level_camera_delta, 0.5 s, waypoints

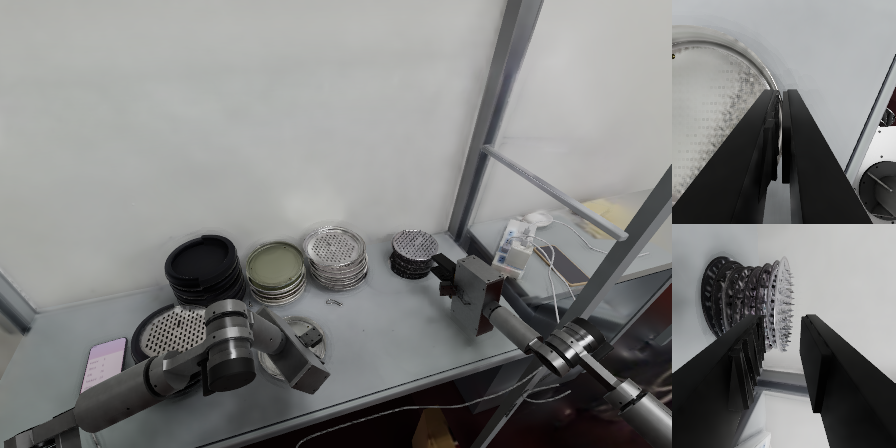R 245 551 545, -35 18 92, -7 -98 16, 25. L -46 608 330, 32 91 28, 65 0 -76, 3. Base. Camera 643, 0 62 79, 100 0 0

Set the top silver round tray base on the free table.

R500500500500500500499 L503509490500500501514 B500500500
